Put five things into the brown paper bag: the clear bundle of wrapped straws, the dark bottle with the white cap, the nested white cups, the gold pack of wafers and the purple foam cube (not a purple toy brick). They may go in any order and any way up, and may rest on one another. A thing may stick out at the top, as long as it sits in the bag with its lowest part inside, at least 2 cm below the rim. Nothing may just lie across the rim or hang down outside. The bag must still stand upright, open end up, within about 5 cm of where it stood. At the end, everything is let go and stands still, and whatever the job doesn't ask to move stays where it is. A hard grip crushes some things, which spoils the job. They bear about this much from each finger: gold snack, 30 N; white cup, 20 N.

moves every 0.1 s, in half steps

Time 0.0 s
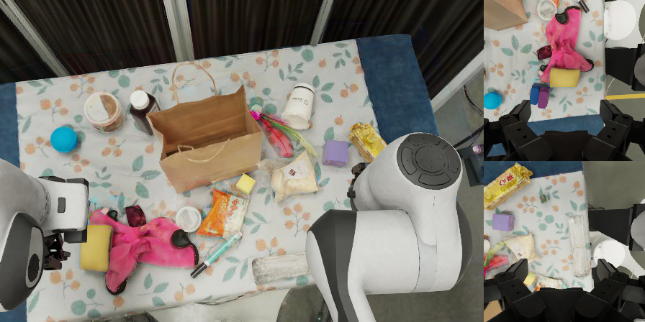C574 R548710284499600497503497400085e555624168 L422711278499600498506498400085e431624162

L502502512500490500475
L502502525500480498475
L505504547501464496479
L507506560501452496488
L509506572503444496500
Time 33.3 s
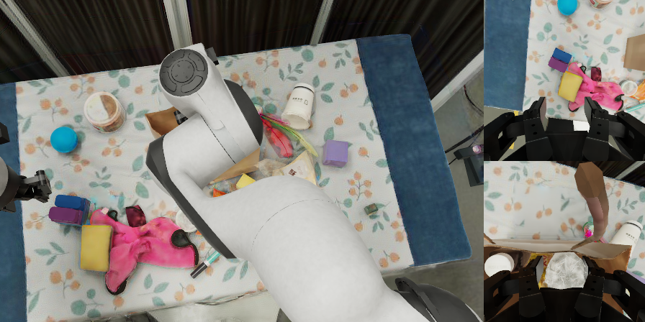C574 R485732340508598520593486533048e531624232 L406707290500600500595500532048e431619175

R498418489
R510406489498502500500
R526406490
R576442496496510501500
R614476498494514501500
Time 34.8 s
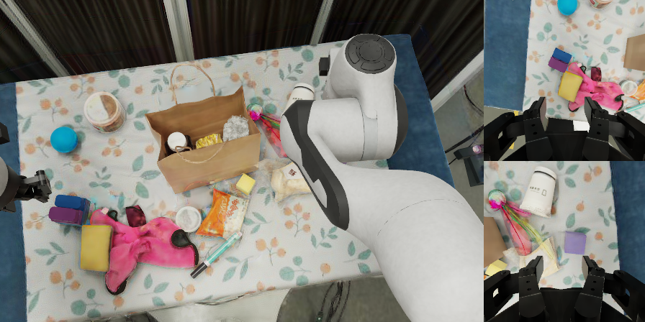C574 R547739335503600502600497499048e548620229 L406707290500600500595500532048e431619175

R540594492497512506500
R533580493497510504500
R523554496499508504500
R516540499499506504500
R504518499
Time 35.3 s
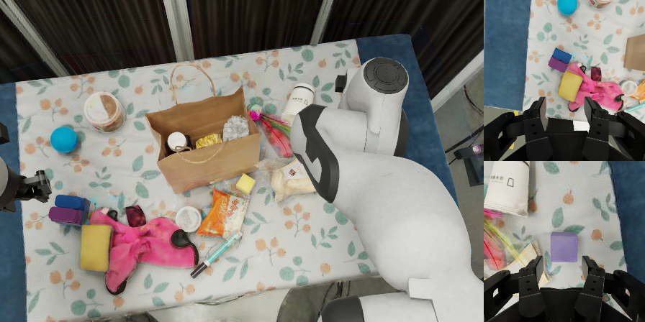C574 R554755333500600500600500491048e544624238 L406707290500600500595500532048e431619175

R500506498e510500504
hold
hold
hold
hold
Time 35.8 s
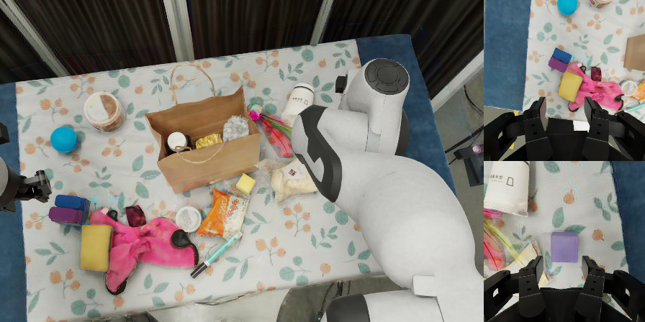C574 R554756333500600500600500491048e545624239 L406707290500600500595500532048e431619175

hold
hold
hold
hold
hold
R502518500500500500519
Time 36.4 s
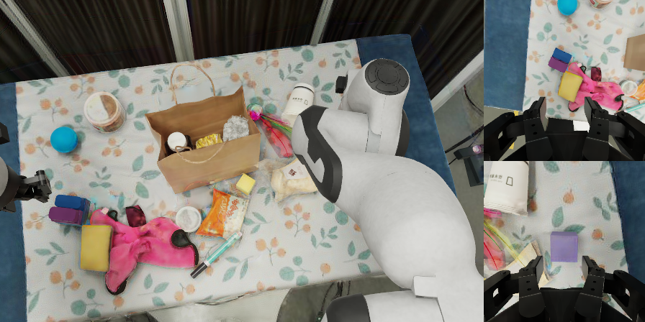C574 R554756333500600500600500491050e544625239 L406707290500600500595500532048e431619175

R502534500500500500519
R502562502500502500516
R499574504500502500507
R499568504
R499554506
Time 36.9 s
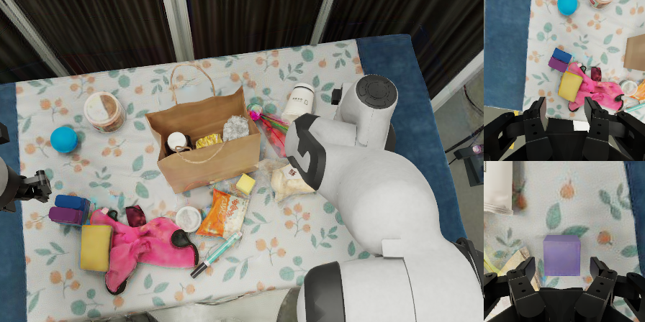C574 R554771332501600500599499490068e540630248 L406707290500600500595500532048e431619175

R499538506
R499532504
R499520504
R499508504
R499498504
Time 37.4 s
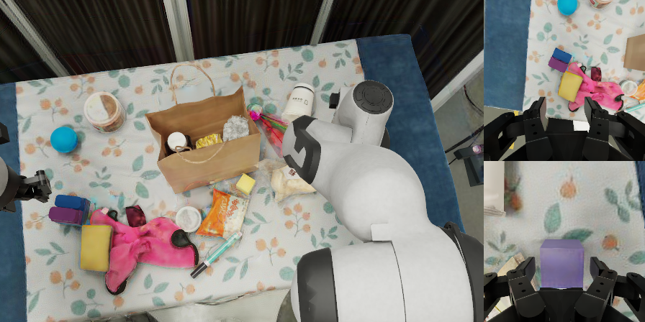C574 R554776333500600500599500490068e539633252 L406707290500600500595500532048e431619175

hold
hold
hold
R498500500500500500460
R498500500500500500460
R500500500500500500460
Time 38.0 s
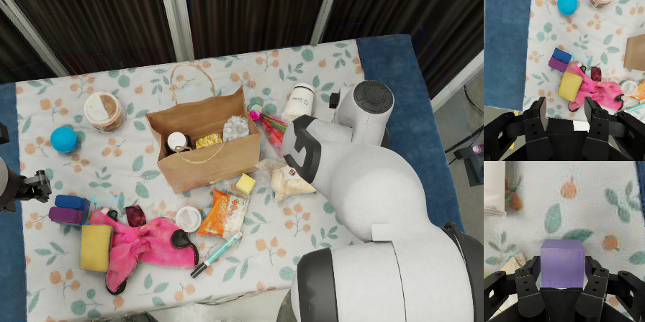C574 R554776333500600500599500490050e539633252 L406707290500600500595500532048e431619175

R500500500500500500460
R500500500500500500460
R500500500500500500460
R500484500500500500460
R500466500500500500460
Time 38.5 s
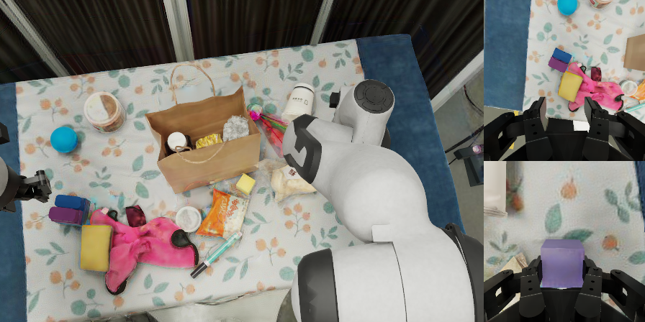C574 R554775333500600500599500490044e540632250 L406707290500600500595500532048e431619175

R498434500
R494416497
R480398499496494499490
R468390499494490499490
R455384503492490499490
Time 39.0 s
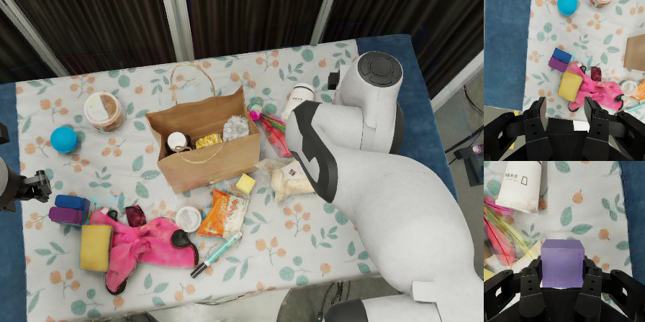C574 R549750334499600498600501495044e545623237 L406707290500600500595500532048e431619175

R451382502492488499490
R449382504490486498490
R449382504490488496490
R443386505490488496490
R435390504490486496490
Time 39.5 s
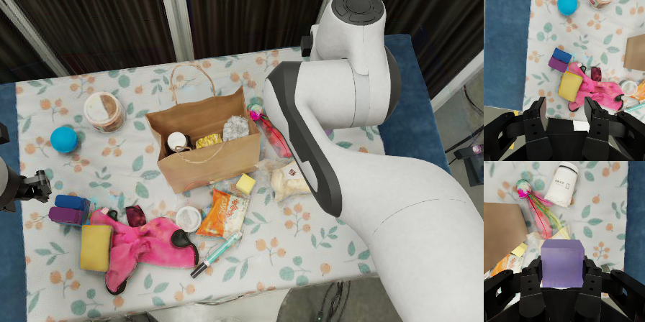C574 R534720334500600490600501508044e547620228 L406707290500600500595500532048e431619175

R417404501490484498490
R405418499490484496490
R387448498490484496490
R379468497490486496490
R377490497490486496490
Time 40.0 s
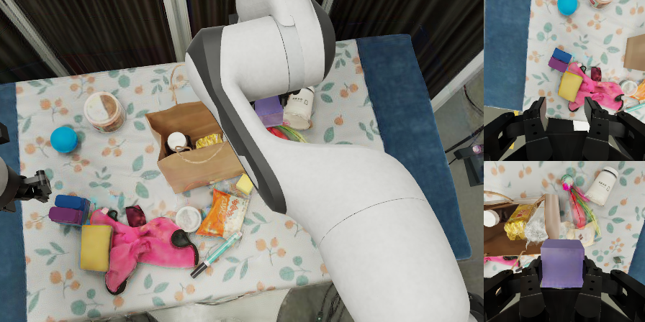C574 R506704333504598482597500523044e539622232 L406707290500600500595500532048e431619175

R379502495490488496490
R393508495492490497490
R410510496494492499490
R438504498496494499490e480518523
R456502499e489514520
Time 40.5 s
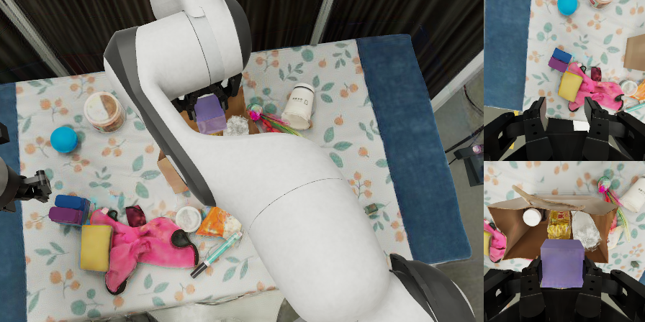C574 R482706331507597477595501532044e529628239 L406707290500600500595500532048e431619175

R483502503
hold
hold
hold
hold
hold
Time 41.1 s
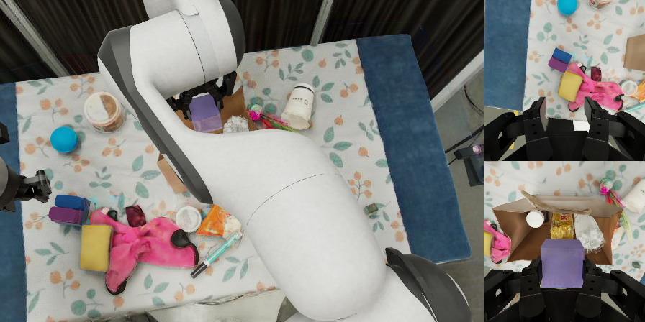C574 R481706331507597477595500531044e529628240 L406707290500600500595500532048e431619175

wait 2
R500514498
R499530496
R499558494
R499572494
R501576494
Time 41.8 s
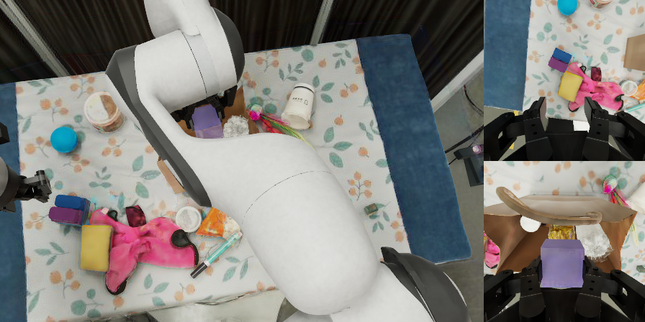C574 R481718330508597477595500531044e528629240 L406707290500600500595500532048e431619175

R501570496
R499552496
R498538498
R498530498
R498530498
